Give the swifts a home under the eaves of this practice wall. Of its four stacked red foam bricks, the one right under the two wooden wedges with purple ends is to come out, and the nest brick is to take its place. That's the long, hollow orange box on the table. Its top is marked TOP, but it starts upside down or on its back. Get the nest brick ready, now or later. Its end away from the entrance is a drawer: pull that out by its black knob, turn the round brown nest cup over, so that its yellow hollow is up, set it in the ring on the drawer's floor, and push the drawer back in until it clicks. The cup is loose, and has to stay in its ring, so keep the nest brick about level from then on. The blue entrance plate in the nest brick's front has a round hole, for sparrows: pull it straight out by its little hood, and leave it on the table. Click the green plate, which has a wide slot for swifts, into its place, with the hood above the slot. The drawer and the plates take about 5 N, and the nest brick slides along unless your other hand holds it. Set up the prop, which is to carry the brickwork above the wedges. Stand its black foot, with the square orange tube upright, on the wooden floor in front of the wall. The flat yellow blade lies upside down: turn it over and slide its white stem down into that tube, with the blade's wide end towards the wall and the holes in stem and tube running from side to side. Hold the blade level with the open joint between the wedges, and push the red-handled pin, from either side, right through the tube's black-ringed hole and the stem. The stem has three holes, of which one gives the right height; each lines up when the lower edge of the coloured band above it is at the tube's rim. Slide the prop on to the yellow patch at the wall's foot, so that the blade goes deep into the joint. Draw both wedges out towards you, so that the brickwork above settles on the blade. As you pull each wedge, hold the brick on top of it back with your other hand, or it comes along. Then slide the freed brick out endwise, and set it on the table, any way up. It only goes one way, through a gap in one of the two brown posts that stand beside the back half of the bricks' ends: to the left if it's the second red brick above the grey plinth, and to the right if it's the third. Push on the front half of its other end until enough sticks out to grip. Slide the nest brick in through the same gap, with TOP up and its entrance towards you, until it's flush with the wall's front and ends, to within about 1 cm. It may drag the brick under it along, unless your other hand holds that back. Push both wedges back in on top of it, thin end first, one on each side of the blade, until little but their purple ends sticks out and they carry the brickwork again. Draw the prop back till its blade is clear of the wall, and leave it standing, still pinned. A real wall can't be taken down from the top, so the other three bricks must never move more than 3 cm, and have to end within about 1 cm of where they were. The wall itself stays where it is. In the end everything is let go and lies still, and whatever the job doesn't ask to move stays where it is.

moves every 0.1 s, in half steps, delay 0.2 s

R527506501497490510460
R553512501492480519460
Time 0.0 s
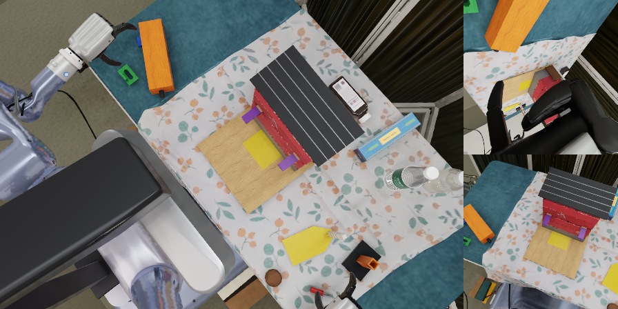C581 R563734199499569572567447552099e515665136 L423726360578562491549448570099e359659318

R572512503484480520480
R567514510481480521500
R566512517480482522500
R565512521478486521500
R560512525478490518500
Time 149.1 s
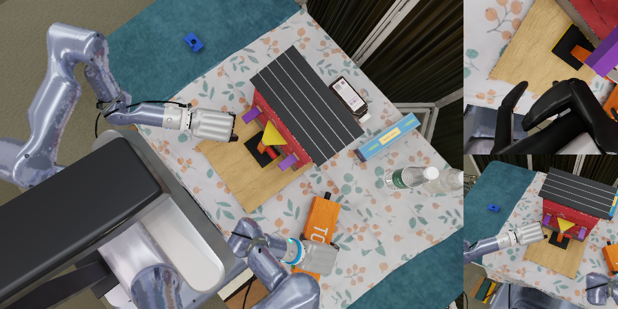C581 R559764224520582554594499466076e528675202 L492748302521594474591471471035e422664329

R500520500 L506482518532514489500
R502510501 L508482519533514488500
L507482516533514488500
L507484513530514488500
L507484511530514488500
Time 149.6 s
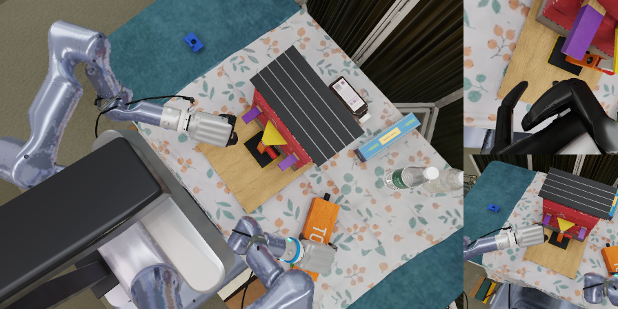C581 R559768224521582554594499466076e527679202 L493744304529596498582474449035e424663329

L507486511533514488500
L507486511533514488500
L507486511532512489500
L508486509532512489500
L508486509530512488500
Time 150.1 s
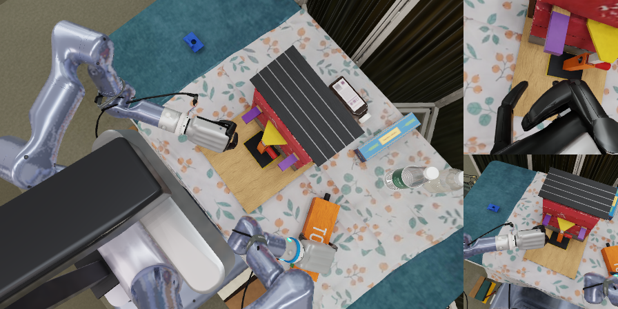C581 R559768224521582554594499466076e527679202 L495740303540589521570485430035e426663328

L507486508531512487500
L507486508533512488500
L507488508532512489500e515496494
L504492511519506492500
L501496511
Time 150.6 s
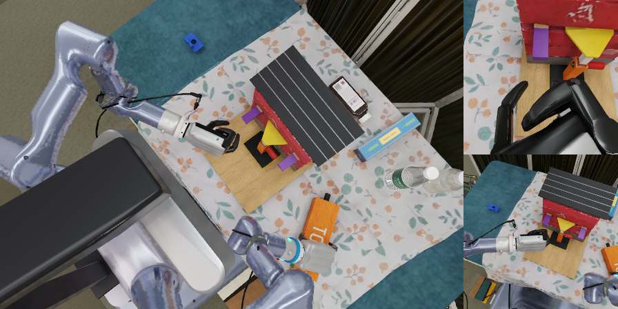C581 R559768224521582554594499466076e527679202 L497738303552577537560499420035e428662327

L501496511
L500496513
L500496513
L500496513
L500498513
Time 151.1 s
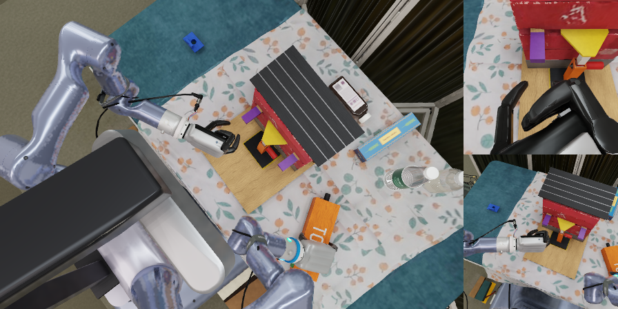C581 R559768224521582554594499466076e527679202 L497737302553576538559500419035e429663327

L501498508
L501498506
hold
hold
hold
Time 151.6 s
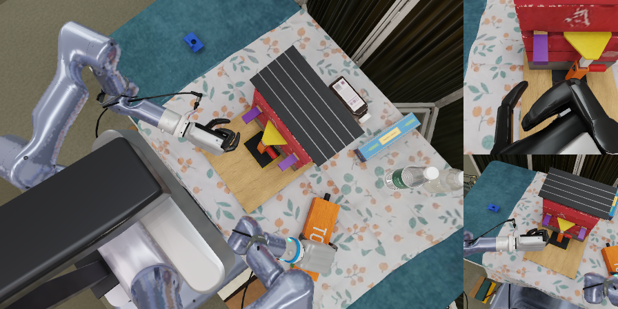C581 R559768224521582554594499466076e527679202 L497737304553575539560500420035e429662327

hold
R500500500502500501529
R500500500502500501529
R500500500500500500520
R500498503500500500506
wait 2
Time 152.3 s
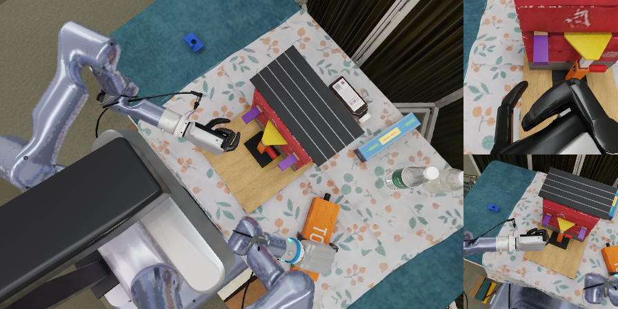C581 R559768224520582554594499466093e528677201 L497737304553575539560500420036e429662327

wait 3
R500472500
R500444500
R498442512505502507500
R491456521510504516500
R485470532516506525500
R484476536517508529500
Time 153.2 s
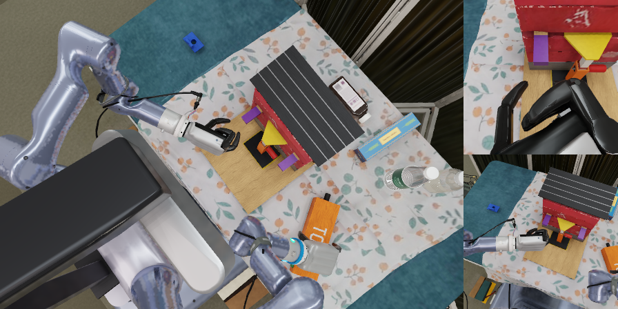C581 R558758226516581556593506465093e530671199 L497737304553575539560500420036e429662327

R480480538521508532500
R477480538522508530500
R474480536522508530500
R473480534521508532500
R473478534522510530500
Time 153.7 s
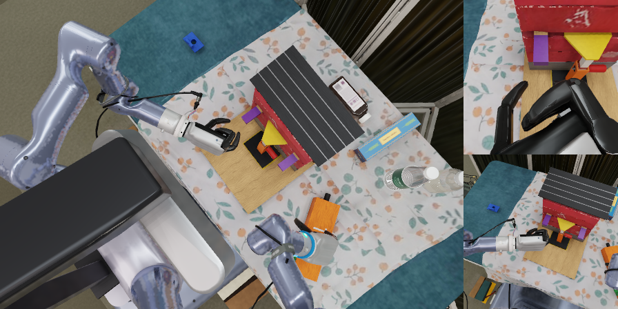C581 R552753236498573569586537464093e533661190 L497737304553575539560500420036e429662327

R473476537522510530500
R470476535522510530500
R470474535525510530500
R467474535523510532500
R467472535522510530500
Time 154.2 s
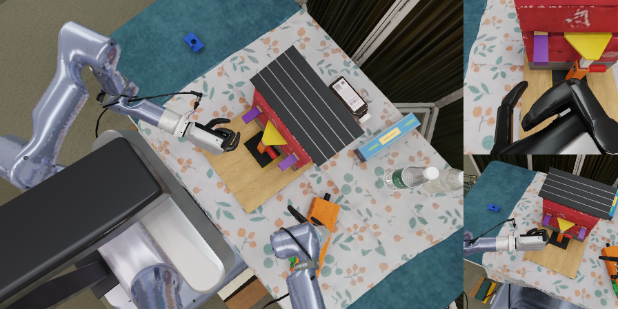C581 R544747245485556582569565469093e534657182 L497737304553575539560500420036e429662327

R464472538523510529500
R464472538523512529500
R464472538523512529500
R462470538522510530500
R462470538522510530500
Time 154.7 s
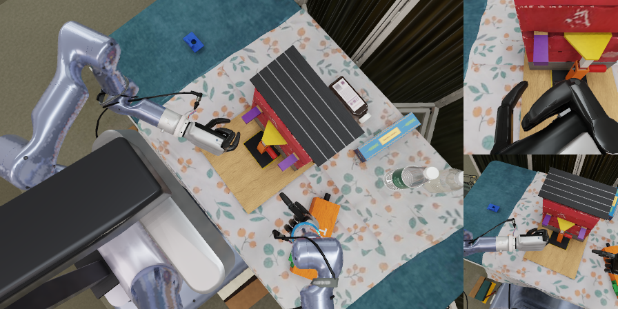C581 R533739256480531593545587480093e534660174 L497737304553575539560500420036e429662327

R463470542525512530500
R463472542525512530500
R462470544523512529500
R465468547523512529500
R466468549523512529500
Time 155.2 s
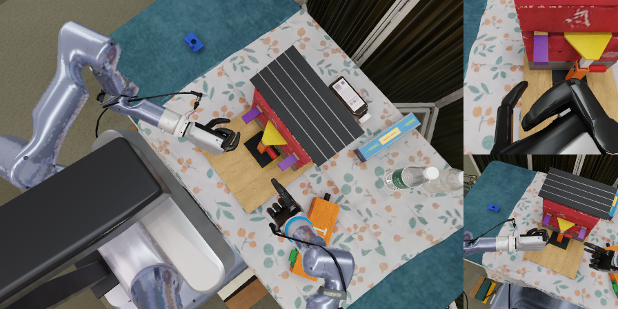C581 R525731266483509598522597495093e533666171 L497737304553575539560500420036e429662327

R472470552523512529500
R473468553523512529500
R479468558524514527500
R484468562524516527500
R493472563524516524500
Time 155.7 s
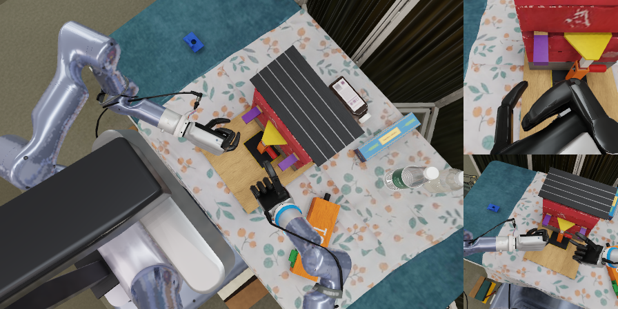C581 R517722281496483598496598517093e530678172 L497737304553575539560500420036e429662327

R499478558521514522500
R502484545515512517500
R504490537511510512500
R507494533509508507500
R508496529508506506500
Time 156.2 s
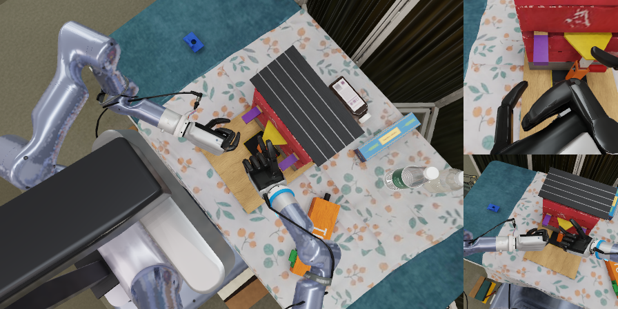C581 R517718292509469595485594532093e527686175 L497737304553575539560500420036e429662327

R505496522506504505500
R503498518503504505500
R503498515505504504500
R503498515505504504500
R504500514503504505500
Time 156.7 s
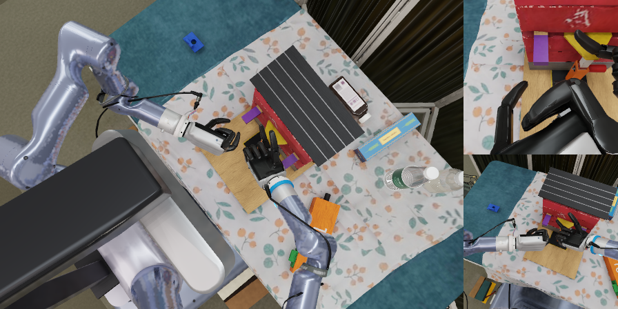C581 R518717298514465593482591537093e526690179 L497737304553575539560500420036e429662327

R504498514505504504500
R503498510
R501500506
hold
hold
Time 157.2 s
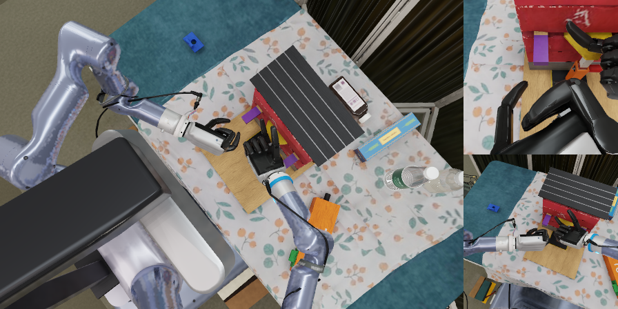C581 R519716300517463591481590540093e525691180 L497737304553575539560500420036e429662327

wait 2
R509502505 L516500512
R515504510 L528500522
R512502510 L529500521
R508502509 L523500516
R508502509 L520502511
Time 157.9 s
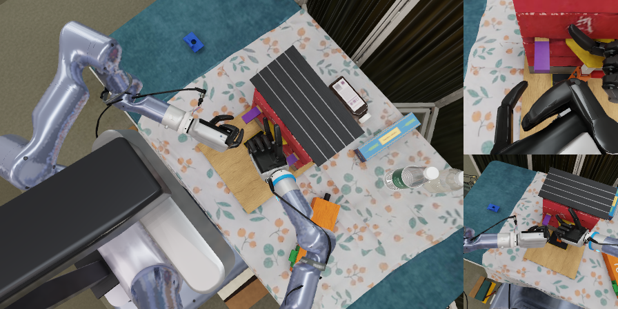C581 R521717302518463591482590540093e525691182 L501737307553575539560500420036e430662326

R509502507 L518500509
R507500508 L515502507
R503500502 L515502507
L513502506
L512500507
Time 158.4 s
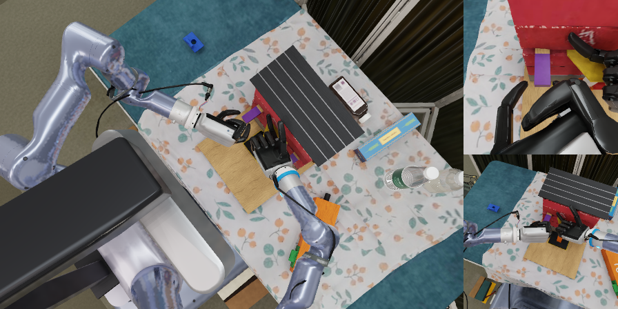C581 R523717304517463591481590540093e525691185 L505737310553575539560500420036e431662325

L512502507
L509502502500500500461
L504502498500500500461
L501502498499502502482
L501502498499502502482
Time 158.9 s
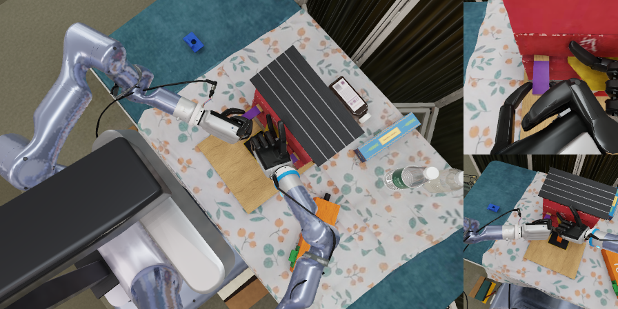C581 R523717304517463591481590540093e525691185 L507737312553575539560500420023e432662325

L500500497502500501482
hold
hold
hold
hold
